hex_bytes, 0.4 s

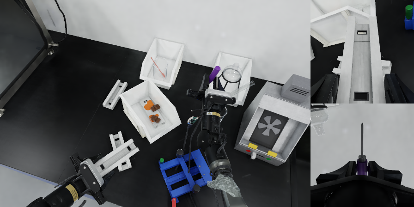R 195 554 452, 12 -16 98, -99 -14 10, 18. L -157 655 183, 49 55 68, 55 41 -73, 47. Camera 790, 0 84 54, 100 -1 0

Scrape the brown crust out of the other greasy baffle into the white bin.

94D64F7C39A89906DFFFF726A0E86061E8EC759F67
